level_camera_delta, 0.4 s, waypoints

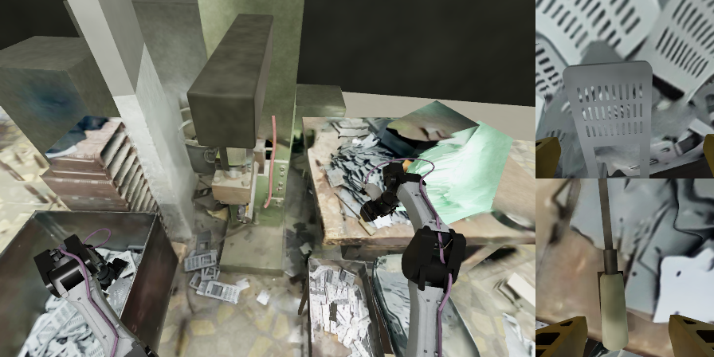R 401 754 551, -7 97 22, 91 -2 41, 52. L -607 1020 404, -8 98 17, 32 -13 94, 94. Camera 822, 1 72 70, 100 -1 0

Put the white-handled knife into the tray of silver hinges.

R493504496496497502499 L501509493497498499500
